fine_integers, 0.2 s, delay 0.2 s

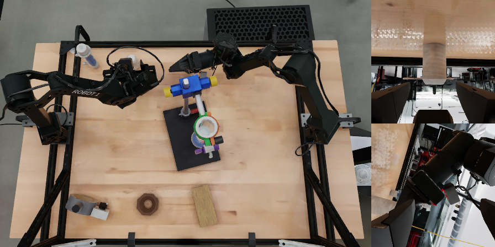R 213 46 124, -28 96 1, -32 -10 94, 62. L 260 201 67, 87 8 -50, -9 100 -1, 62. Camera -160 -3 949, 21 1 -98, 0 -100 -1
21307,4650,12443,-6731,20746,22040,6220,25950,20054,6701,-983,20868,501,6175

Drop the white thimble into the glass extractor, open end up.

21298,4647,12439,-6744,20723,22049,6256,26725,20179,5778,-972,20874,506,6220
